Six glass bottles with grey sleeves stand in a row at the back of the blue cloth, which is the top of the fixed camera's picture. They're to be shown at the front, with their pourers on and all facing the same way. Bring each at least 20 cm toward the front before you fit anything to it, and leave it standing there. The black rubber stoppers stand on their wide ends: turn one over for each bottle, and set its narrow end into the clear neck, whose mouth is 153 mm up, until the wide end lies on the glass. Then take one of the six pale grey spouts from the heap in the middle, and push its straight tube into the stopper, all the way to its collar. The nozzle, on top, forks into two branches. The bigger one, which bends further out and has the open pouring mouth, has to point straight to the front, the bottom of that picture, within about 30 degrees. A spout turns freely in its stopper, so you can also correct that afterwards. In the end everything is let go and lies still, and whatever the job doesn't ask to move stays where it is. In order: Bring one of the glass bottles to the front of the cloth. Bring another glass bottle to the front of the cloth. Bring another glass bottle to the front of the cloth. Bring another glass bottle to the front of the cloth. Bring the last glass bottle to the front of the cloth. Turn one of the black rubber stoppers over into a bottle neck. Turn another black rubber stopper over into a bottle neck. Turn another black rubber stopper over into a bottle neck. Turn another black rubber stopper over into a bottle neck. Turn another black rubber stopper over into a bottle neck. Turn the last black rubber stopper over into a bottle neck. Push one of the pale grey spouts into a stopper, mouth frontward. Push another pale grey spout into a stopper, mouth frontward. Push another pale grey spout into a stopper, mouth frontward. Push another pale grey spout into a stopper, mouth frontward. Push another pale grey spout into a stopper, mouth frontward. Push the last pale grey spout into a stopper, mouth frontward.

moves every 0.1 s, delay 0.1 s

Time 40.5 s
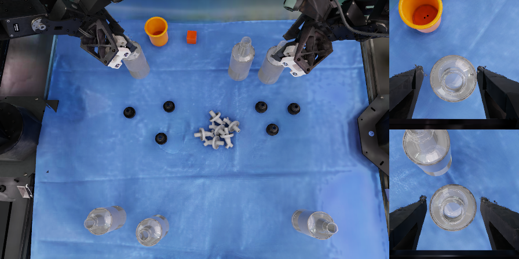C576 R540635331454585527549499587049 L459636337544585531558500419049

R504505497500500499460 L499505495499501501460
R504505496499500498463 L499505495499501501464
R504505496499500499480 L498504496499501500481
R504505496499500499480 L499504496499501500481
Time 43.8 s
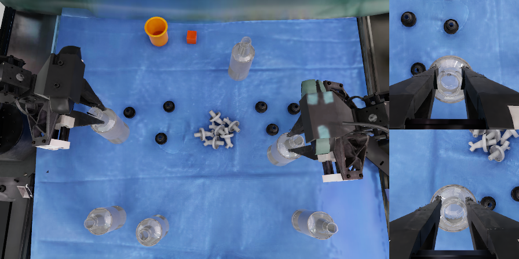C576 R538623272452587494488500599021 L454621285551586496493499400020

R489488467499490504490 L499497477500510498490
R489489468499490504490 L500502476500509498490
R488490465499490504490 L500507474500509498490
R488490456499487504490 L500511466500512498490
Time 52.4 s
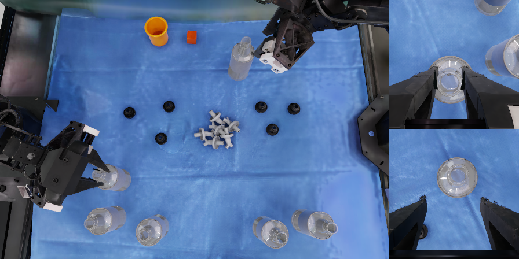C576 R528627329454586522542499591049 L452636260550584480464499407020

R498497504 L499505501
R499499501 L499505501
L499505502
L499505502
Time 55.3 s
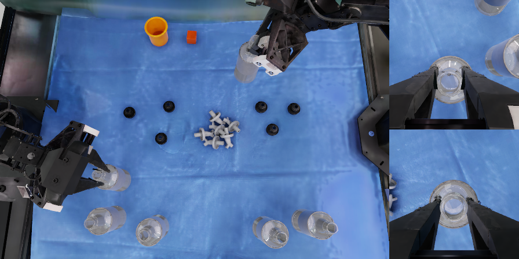C576 R524621322451585518533499594022 L452636260550584480464499407020

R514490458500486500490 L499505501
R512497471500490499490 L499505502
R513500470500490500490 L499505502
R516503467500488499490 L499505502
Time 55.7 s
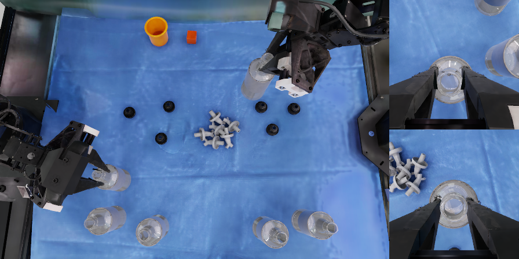C576 R529618310448585511519499598022 L452636260550584480464499407020

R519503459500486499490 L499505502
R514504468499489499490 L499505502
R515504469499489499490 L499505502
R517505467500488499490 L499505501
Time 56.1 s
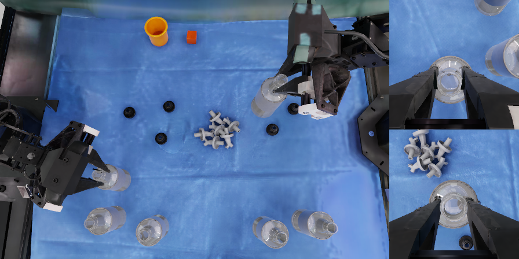C576 R534618300447585505507499600022 L452636260550584480464499407020

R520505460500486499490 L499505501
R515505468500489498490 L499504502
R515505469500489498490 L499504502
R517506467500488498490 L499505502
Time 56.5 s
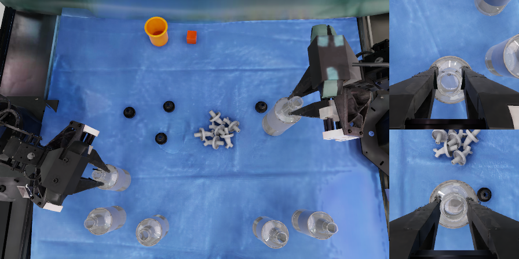C576 R540618288447585497493499600022 L452636260550584480464499407020

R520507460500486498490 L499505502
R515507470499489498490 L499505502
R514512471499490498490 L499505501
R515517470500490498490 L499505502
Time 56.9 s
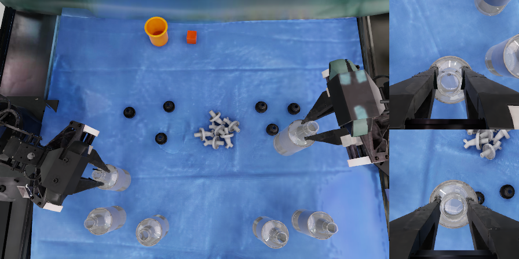C576 R545618278447585491482499598022 L452636260550584480464499407020

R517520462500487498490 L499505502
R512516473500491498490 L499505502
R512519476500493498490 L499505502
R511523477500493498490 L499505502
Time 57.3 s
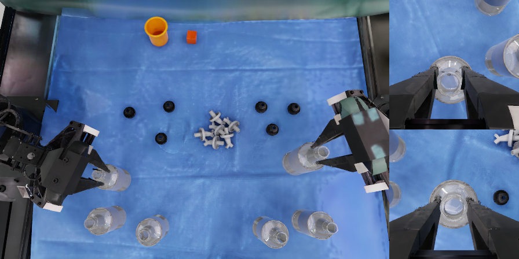C576 R550623268449585485471499596022 L452636260550584480464499407020

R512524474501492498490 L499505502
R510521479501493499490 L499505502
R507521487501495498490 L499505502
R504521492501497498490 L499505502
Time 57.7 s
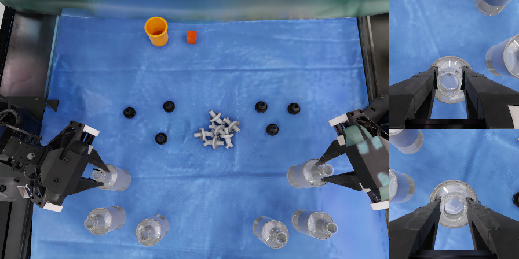C576 R553628261450585481463499593022 L452636260550584480464499407020

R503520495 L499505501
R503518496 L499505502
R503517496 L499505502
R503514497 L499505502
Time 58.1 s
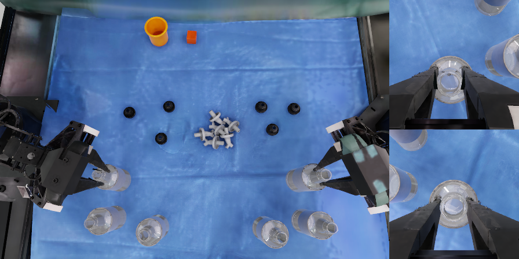C576 R553632260450585481463499593022 L452636260550584480464499407020

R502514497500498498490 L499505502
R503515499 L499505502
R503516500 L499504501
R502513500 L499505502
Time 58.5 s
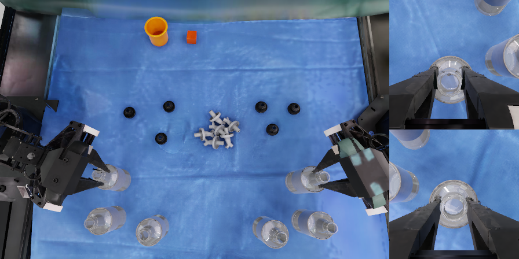C576 R554635259450584479462500592022 L452636260550584480464499407020

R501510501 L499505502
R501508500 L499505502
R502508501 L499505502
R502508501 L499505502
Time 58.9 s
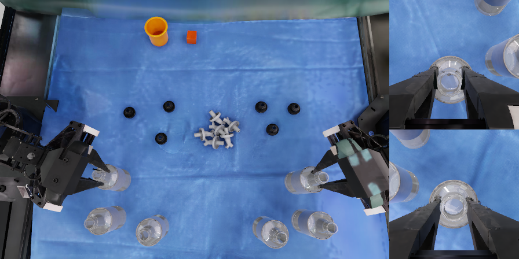C576 R554635259450584479461500592022 L452636260550584480464499407020

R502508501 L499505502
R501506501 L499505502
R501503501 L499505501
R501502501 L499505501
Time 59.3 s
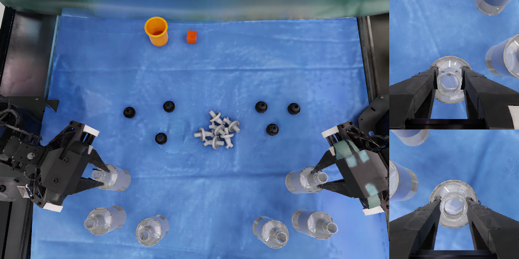C576 R554636259451585480461500592022 L452636260550584480464499407020

R501503501 L499505502
R501503501 L499504502
R501502501501500499529 L499505502501501502531
R501502501501501499529 L499505502501501502531
R501502500500501499524 L500503502501500501524
R500499499500500500506 L502500501500500500506
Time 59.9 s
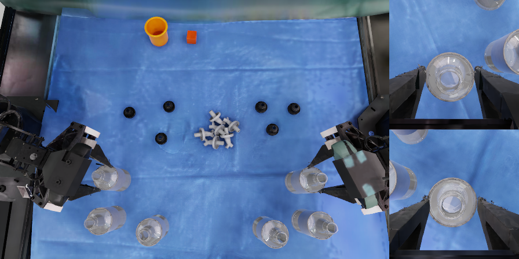C576 R554637260452586481461499592048 L451638260548585480463499407049

L502499501
L501499501
L501498500
R500497499 L501497499
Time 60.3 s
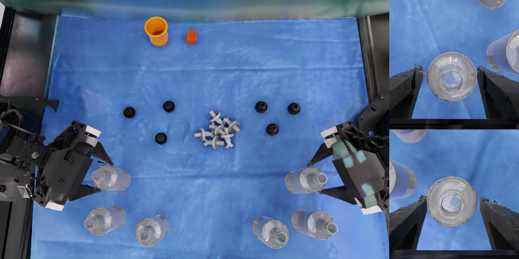C576 R554638260453586481461499592049 L452638260548586480463499407049

R499495499 L501495499
R500483500499500502500 L500483501
R500470500499500503500 L500471503500499499500
R496462502497502508495 L500465508499495502500
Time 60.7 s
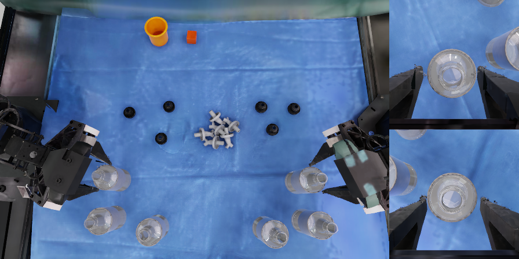C576 R556635260453586481461499592049 L451635261547586481463499407049

R492462504496503512495 L501465513499491506500
R487469507495505517500 L503472519499487511500
R482475509494506520500 L505479521499485513500
R481481510494506522500 L506485521498484514500
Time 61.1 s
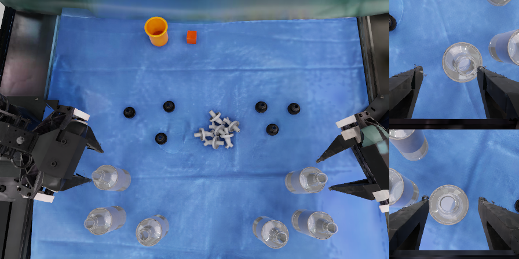C576 R552624261438576478465498594045 L450626267538591486476495403049

R481484512494506522500 L506488520498484514500
R480485512494507522500 L508494518497483512488
R479485513495507521500 L510500516497481510488
R478484513496506521500 L512506515497480508493
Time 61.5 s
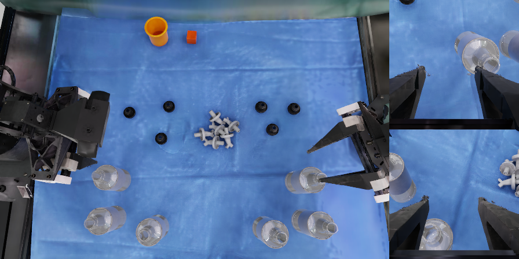C576 R545618265418553479473497596045 L452626275524597491501490400039

R478484515496507522500 L513509514498480506500
R477485516496507522500 L513510514498479506500
R476486517496507522500 L514510515498479505500
R474486517497507521500 L515511516499479504500
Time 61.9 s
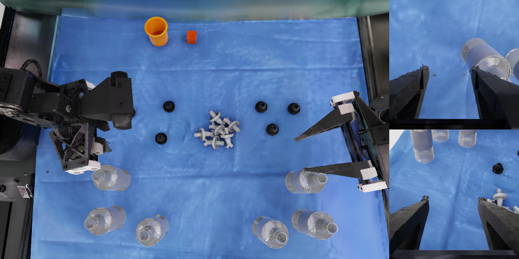C576 R537612270406528483482497598045 L456631280517598494528489405038

R474486518497507521500 L516511517499479504500
R474486518498507521500 L516511516499479504500
R475486518498506521500 L516511517499479504500
R475488519498506520500 L516511517499479504500
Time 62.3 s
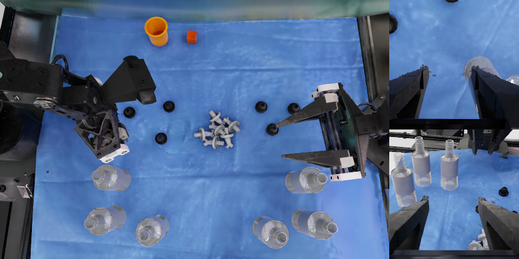C576 R529609275401507489489497599045 L459636285512599496550490414038

R475488519498506520500 L515512517499479504500
R475487518498505521500 L516512517499479503500
R474485518498504523500 L516512517500479503500
R475486518498504524500 L516512518500479502500
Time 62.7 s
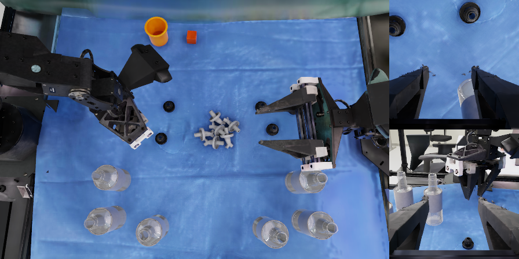C576 R520607280401485495495497600045 L464641290507600497571493430038

R476487517499504524500 L516512518500479502500
R478489516499503524500 L516512519500478502500
R480489516499502524500 L516512519500478502500
R486491513499502520500 L517512519501478502500
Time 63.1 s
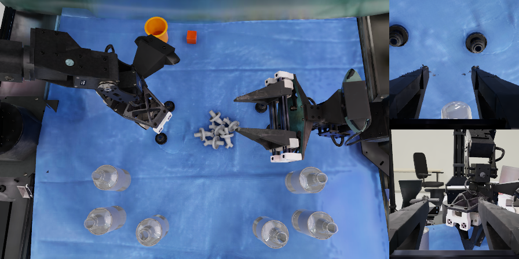C576 R512605286410457499499499600045 L469648297502600498589497455038

R491493510500501515500 L517512518501479502500
R497493506500501509500 L517512518501479501500
R499493504500501505500 L515510518501481500500
R501493503500501503500 L512506514501486500500
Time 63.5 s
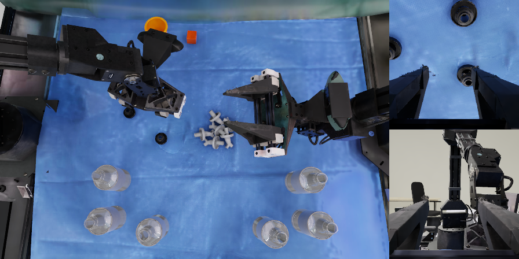C576 R510605287414450499500498600045 L473654302499600499597500476038

R501493502 L511504512501489499500
R501494502 L510503510501490499500
R501494502 L509502509501491499500
R501494502 L508500508501492499500
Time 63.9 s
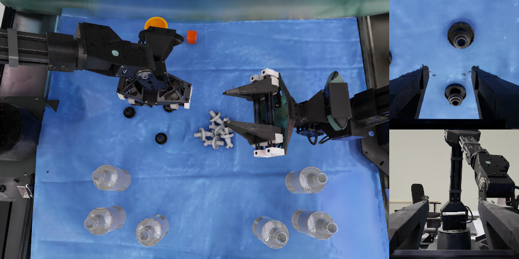C576 R510605287414449499500498600045 L475657305498600499599502489038

R501495502 L507499508501493499500
R501495501 L507500508501493499500
R501496501 L507500508501493499500
R501497501 L507499507501494499500
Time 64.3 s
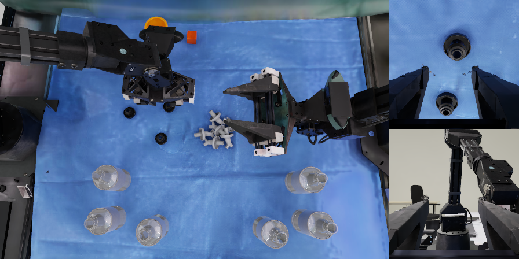C576 R510604287414448500500498600045 L476659307498600499600502497038

R500498500 L506496505501496499500
L504494503
L503493503
L502494502
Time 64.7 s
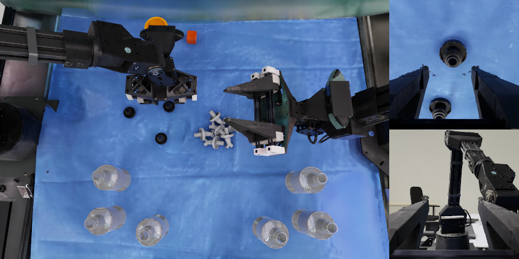C576 R510603288415448500501498600045 L477659308497600499600503500038

L503494502
L502494502
L501495502
L501495501
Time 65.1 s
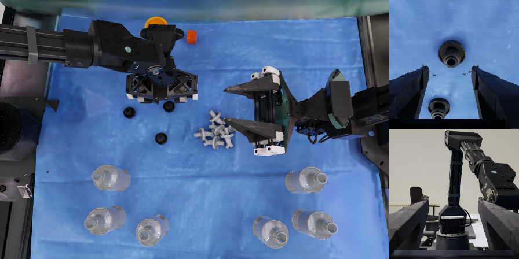C576 R510603288415448500501498600045 L477659308497600500600503500038

L501496500
L502497500
hold
hold
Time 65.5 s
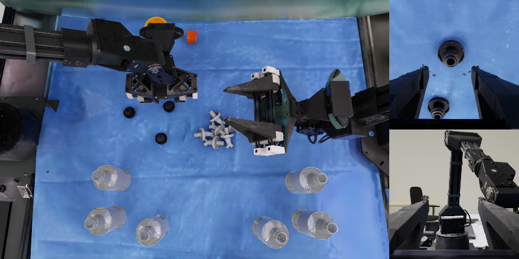C576 R510603288415448500501499600045 L478658309498600500600502500038

L500502500
L500505499
L500508499
L498511499
L497514498
L495516498
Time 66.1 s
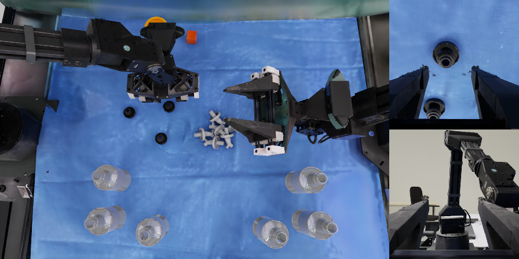C576 R510603288415448500501499600045 L479659309501600500600499501038

L494518497
L494518497499501503500
L494519497499501503500
L494518497499501503500
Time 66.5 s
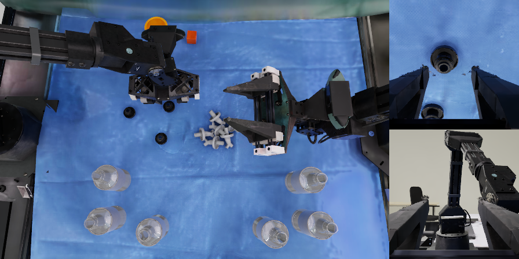C576 R510603288415448500501499600045 L479661309501600500600499501038

L493518497499500503500
L493516497499500503500
L494513497
L494511497499501503500
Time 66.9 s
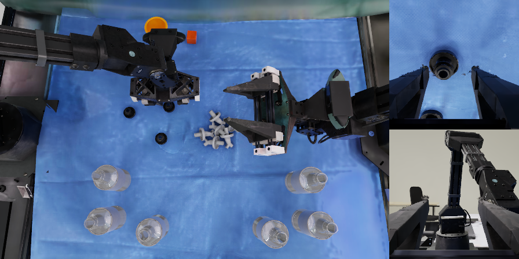C576 R510603288415448500501499600045 L479664309501600500600499501038

L494510497
L494509497
L494509497
L495507497
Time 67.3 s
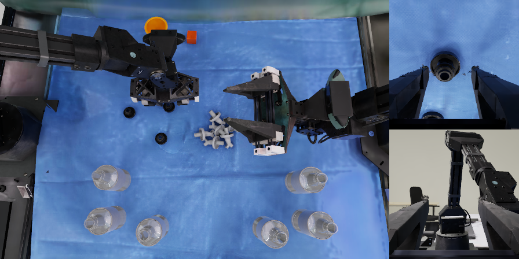C576 R510603288415448500501499600045 L478665309499600500600501501038

L497504498
L498503499
L499502499
hold
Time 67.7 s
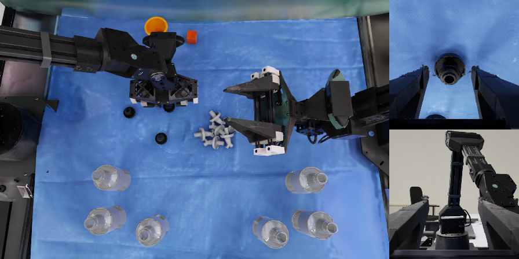C576 R510603288415448500501499600045 L478666309499600500600501501038

hold
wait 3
L500499500501500500461
L500499500500500500461
L500500499500500500476
